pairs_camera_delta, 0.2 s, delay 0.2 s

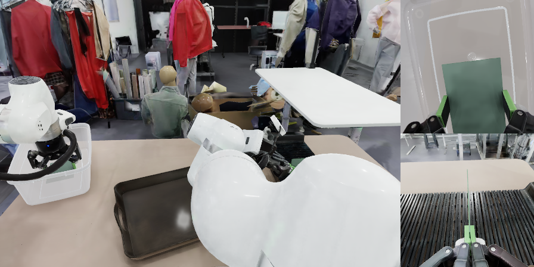R 282 110 780, 89 39 24, 4 45 -89, 2. L -469 125 875, -8 76 65, 93 -18 32, 80. Camera 533, 0 -89 -46

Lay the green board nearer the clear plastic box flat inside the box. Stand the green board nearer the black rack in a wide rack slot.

R: position x=+0 y=+1 z=+1 rotation rx=+0.1 ry=+0.0 rz=+0.0 grip=-2 | L: position x=+0 y=+5 z=+3 rotation rx=+0.1 ry=+0.0 rz=+0.0 grip=-40
